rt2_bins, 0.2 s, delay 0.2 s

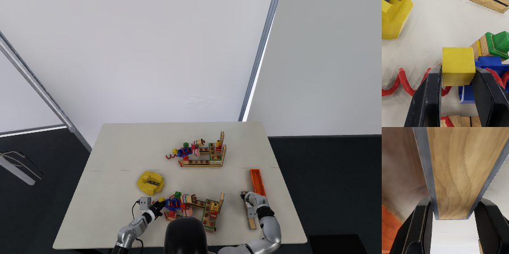R 330 -322 13, 49 0 -87, 0 100 0, 31. L 289 123 79, 75 -49 -45, -24 -83 50, 24. Camera -64 -9 1015, 67 -3 -74, -4 -100 0

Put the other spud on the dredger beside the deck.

0 116 139 137 156 135 116 197 128 128 128 128 128 128 227
